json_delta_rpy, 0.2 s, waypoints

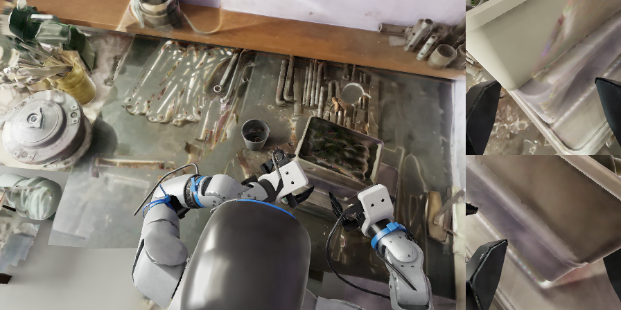R 274 -158 120, 76 53 -39, 63 -76 19, 74. L 278 -53 127, 72 -59 -36, -68 -69 -25, 73. Camera -10 17 740, 42 12 -90, 29 -96 0

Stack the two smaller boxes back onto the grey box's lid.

{"right": {"position": {"x": -11.2, "y": 7.3, "z": 13.0}, "rotation": {"roll": 1.7, "pitch": -5.8, "yaw": 5.9}, "grip": 0.83}, "left": {"position": {"x": -18.1, "y": -35.9, "z": 1.6}, "rotation": {"roll": -3.7, "pitch": -0.2, "yaw": -5.6}, "grip": 0.83}}
